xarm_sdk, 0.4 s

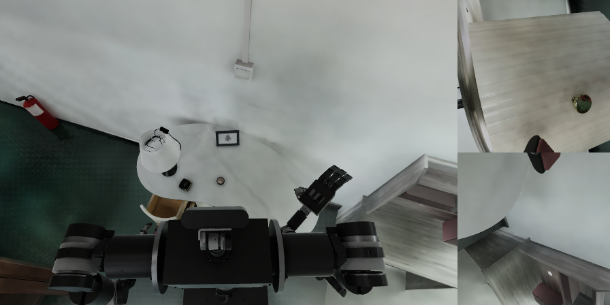R 360 -481 275, 94 0 -33, -1 -100 -1, 117, tips -37 85 167, 68 210 227, 65 238 202, 64 257 170. L 291 448 -148, 71 66 -22, -34 61 72, 117, tips -34 -91 164, 54 -218 212, 55 -244 185, 47 -262 154. Camera -117 -38 1552, 48 0 -88, -1 -100 -1
right.set_servo_cartesian([359.5, -481.3, 275.4, -177.8, -70.8, -2.7])
right.set_gripper_position(850)
right.move_thumb(-37.4, 84.5, 166.8)
right.move_index(68.2, 210.2, 226.8)
right.move_middle(65.1, 238.2, 202.3)
right.move_ring(63.9, 257.0, 169.7)
left.set_servo_cartesian([291.2, 448.2, -148.0, 107.3, 41.0, 144.4])
left.set_gripper_position(818)
left.move_thumb(-34.1, -91.2, 163.9)
left.move_index(54.3, -218.1, 211.7)
left.move_middle(54.7, -244.2, 185.4)
left.move_ring(46.6, -261.8, 153.5)

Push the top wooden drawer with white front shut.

right.move_index(67.8, 210.1, 226.8)
right.move_middle(64.8, 238.2, 202.2)
right.move_ring(63.5, 256.9, 169.6)
left.set_servo_cartesian([364.3, 422.5, -147.4, 107.1, 41.3, 144.2])
left.set_gripper_position(817)
left.move_thumb(-34.3, -91.1, 164.0)
left.move_index(53.6, -218.1, 211.8)
left.move_middle(54.5, -244.2, 185.5)
left.move_ring(46.5, -261.8, 153.6)
